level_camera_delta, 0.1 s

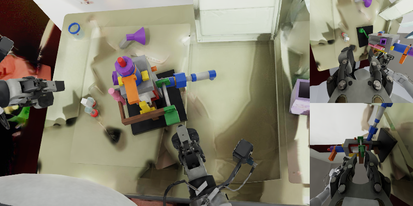R -105 709 191, -30 2 95, 1 100 -2, 22. L -379 632 283, 51 79 34, 82 -56 9, 38. Camera 847, -21 92 34, 97 23 0

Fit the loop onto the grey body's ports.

R500500500500500500499 L486507508514509506501
